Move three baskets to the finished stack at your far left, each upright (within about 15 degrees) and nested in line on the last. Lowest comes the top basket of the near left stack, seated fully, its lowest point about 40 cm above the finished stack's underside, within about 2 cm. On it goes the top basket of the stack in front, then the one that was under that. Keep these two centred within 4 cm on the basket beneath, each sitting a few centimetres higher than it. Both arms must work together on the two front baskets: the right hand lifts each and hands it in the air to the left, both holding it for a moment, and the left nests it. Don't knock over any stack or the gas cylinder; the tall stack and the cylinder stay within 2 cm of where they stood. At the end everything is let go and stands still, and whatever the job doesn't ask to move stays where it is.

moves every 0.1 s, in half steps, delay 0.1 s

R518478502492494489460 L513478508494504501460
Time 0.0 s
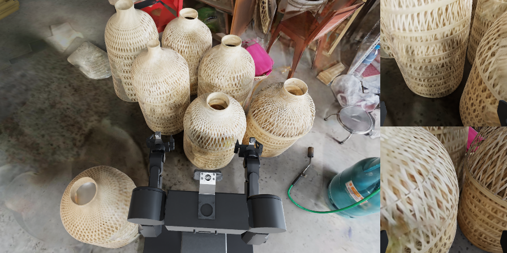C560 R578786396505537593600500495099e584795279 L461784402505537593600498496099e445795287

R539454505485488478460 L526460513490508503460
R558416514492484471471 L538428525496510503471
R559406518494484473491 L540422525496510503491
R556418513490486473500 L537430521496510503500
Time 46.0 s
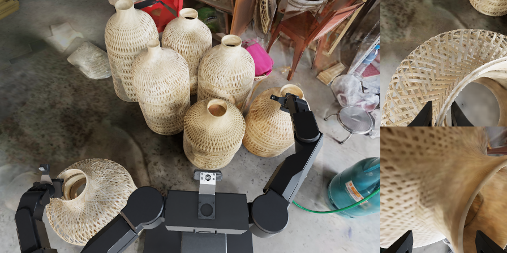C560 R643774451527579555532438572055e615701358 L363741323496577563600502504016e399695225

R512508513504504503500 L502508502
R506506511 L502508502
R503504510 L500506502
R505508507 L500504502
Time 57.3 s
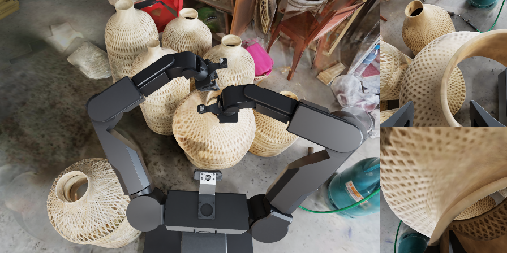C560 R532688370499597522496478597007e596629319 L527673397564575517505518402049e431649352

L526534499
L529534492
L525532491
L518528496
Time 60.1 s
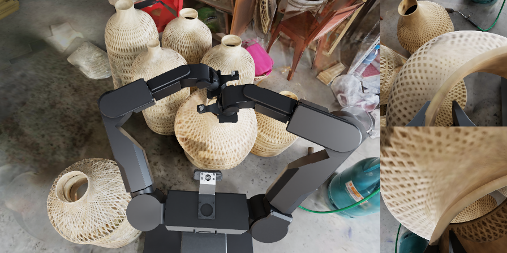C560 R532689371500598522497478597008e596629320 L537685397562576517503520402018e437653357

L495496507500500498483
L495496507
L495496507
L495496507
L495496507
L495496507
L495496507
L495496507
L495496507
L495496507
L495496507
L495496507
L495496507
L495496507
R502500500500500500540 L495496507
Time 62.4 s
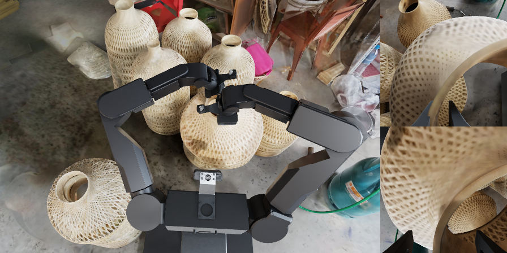C560 R531688370499597523496477597054e596629319 L536686398562577517504519402012e436653357

R504446487 L504498497
R522434497508504503500 L490496497500496500490
R539444507513506504500 L473494497500490500490
R560472510510508503500 L447494495498484500490
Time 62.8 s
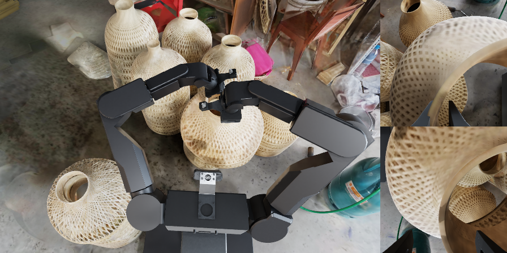C560 R535680368501597523497477597054e598628315 L535685399562576519507519402012e435653357

R569492517510510501500 L425486494498480500490
R573504515508508501500 L417482495500476500490
R572508511508508499500 L420488492500476500490
R570510507508508499500e543518474 L422494488500478502490
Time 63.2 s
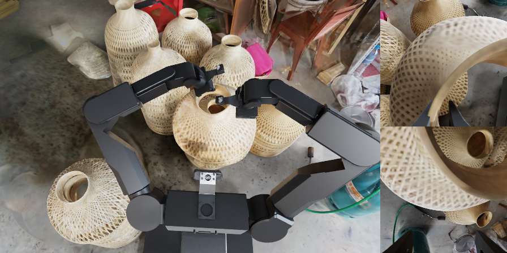C560 R549678373501595531504469595054e608631310 L522682400560575528523517404012e425652351

R568510507508506497500 L422494488498478502490
R570510509508506499500 L422490490498478500490
R570510511508508499500 L422490492500478500490
R570514511508508499500 L422490490498476500490
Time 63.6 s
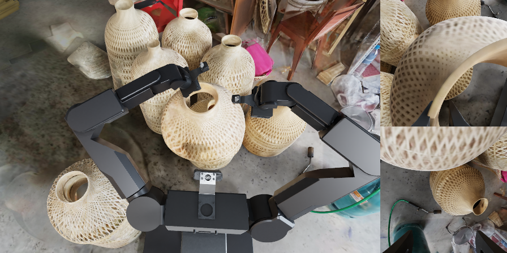C560 R563679376504593537509463592054e617636306 L507680401554576537540515410012e414652343

R564516512508506499500 L422492490498476500490
R559528516506506499500 L424490492500476500490
R554538525504506499500 L424490492498476500490
R548548526502504498500 L424490492498476500490
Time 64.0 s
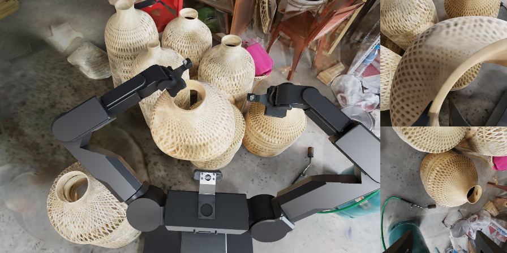C560 R577681380507590544515456588054e625642303 L492678401547576545556514418012e406653335

R548556530502506498500 L424490492498476498490
R548554528502506500500e537548519 L424490492500476498490
R546554528502506500500e537552521 L423490494500476500490
R544554530502504502500 L425490494498476500490
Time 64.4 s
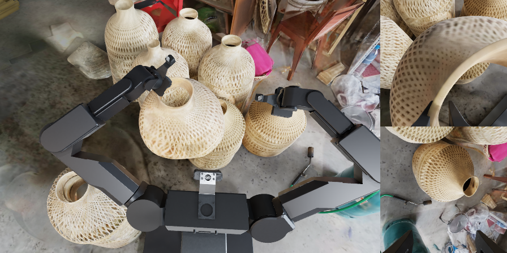C560 R588690386511588547518452586054e631649305 L477676401540576551570511430012e399655327

R542546529504504499500 L423490496500474500490
R544544530504506499500 L423490496500476500490
R549544532504506501500 L423490494500476500490
R553546535504508501500e526550517 L423488496500474500490
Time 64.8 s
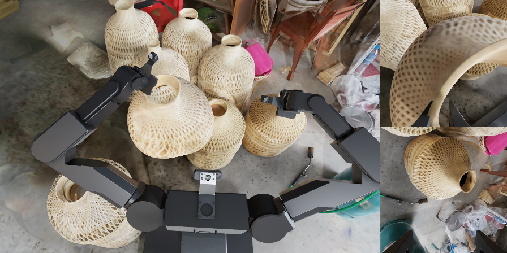C560 R597699392514585550520448583054e637657307 L463674401531577556582509443012e394657320

R555546535504510501500e526552517 L423488496500476500490
R535534524502506502500 L421486494500476500490e484498454
R518516514 L416486493500474498490e485496451
R503500510 L417482485502476498490
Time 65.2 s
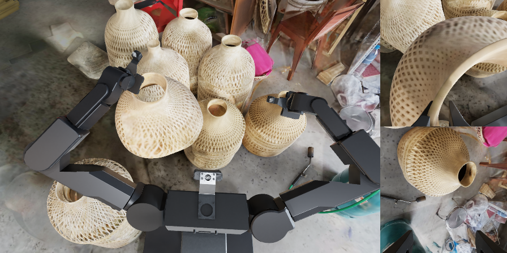C560 R606706397517584552524446581054e641665309 L448672400521578559590509457012e390658314

R501502506 L422488478502480498490
R499504504 L424492472500484498490
R499504504 L429494463500486498490
R499502504 L430492459502488500490e478518438
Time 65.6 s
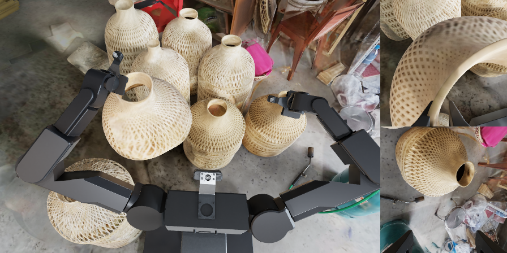C560 R607706398516584552524445580054e641665309 L434670395514578560595507469012e386661305

R499502504 L435494454502490500490e481518436
Re503510506 L439496452502490500490
Re503508506 L441502453502492500490
L441506453500492500490
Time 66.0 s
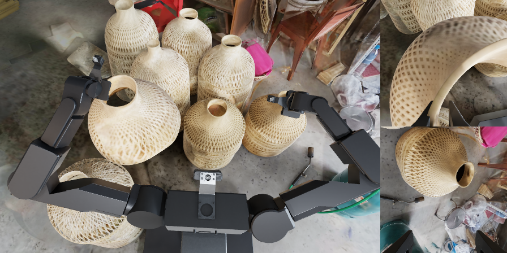C560 R606706398516584552524445580054e641666309 L421668387509578562597507477012e382665295

L443502453500492500490e483532450
L443498453502492502490e494516438
L441496449502490502490
L443502451500490498490
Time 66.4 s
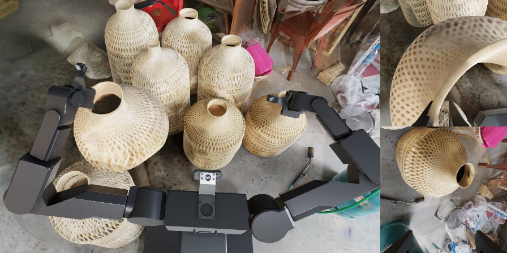C560 R606706398516584552524446580054e641666310 L409667378504577563598509483012e379671285

L442506455498492498490
L438502456498490498490
L435496454500488498490
L437494452500488500490
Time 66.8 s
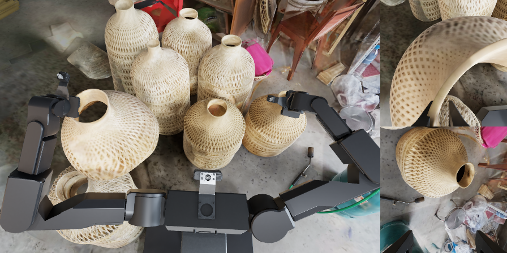C560 R606706398516584552524446580054e641666310 L397668369501578563599508488012e380673274

L437494452500488500490
L437496452500488500490e520490441
L439498450500490498490e523490443
L440498443500488500490
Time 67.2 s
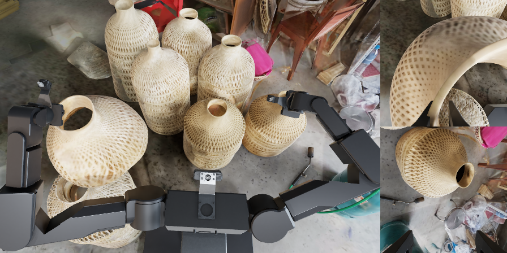C560 R606706398516584552524445580054e641666310 L386668360497578563599508494012e382673263

L446498443502488498490
L456502439502492500490e525500442
L457506433500492500490e534490435
L460508425498490500490
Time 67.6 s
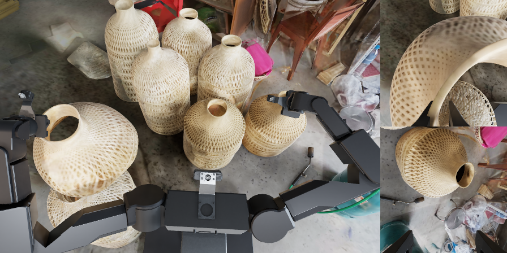C560 R606706398516584552524445580054e641666310 L377668349494578563600508499012e386673252

L466510428500492498490
L473518433e536504439
L473524433500494498490e544496436
L468538430498490498490
